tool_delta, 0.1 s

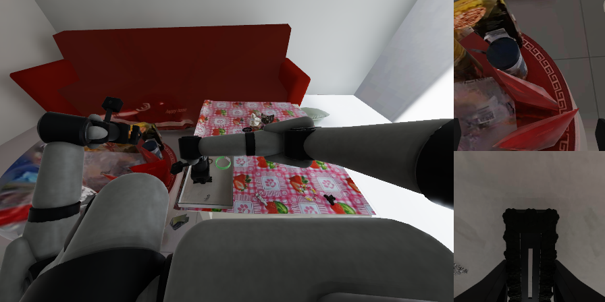R -105 502 319, 0 100 -2, -10 2 99, 29. L -384 323 412, -11 65 75, 98 19 -2, 89. Base. Camera 544, 0 72 70, 100 0 0

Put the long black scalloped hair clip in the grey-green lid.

R497501515500500501514 L500500500500500500500
